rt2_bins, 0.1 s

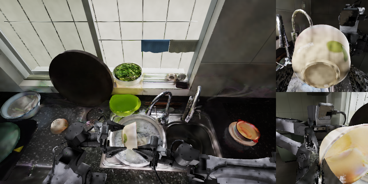R 77 51 279, 19 98 4, 98 -19 -5, 5. L 126 106 274, 12 -99 -2, -99 -12 5, 94. Camera -110 24 832, 67 4 -74, 4 -100 -2

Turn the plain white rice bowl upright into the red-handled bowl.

0 128 128 128 125 123 128 255 128 128 128 128 128 128 111
